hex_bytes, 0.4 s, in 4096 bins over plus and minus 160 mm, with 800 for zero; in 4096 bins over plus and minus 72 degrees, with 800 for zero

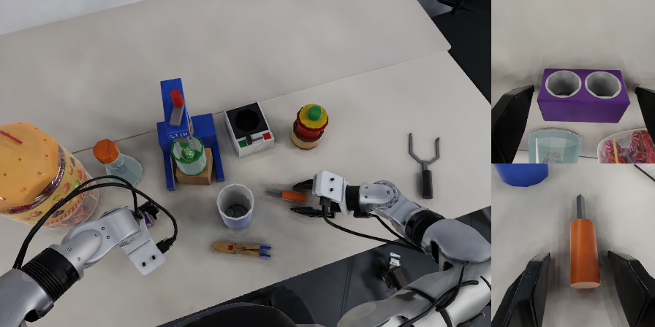R 109 671 210, -85 50 16, 18 -3 98, 43. L -223 667 152, -16 96 21, -82 -1 -57, 77. Camera 680, 0 92 40, 100 0 0

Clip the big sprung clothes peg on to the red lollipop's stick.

8067F180580B7FF7F97497EA80F6A77F78018010D6
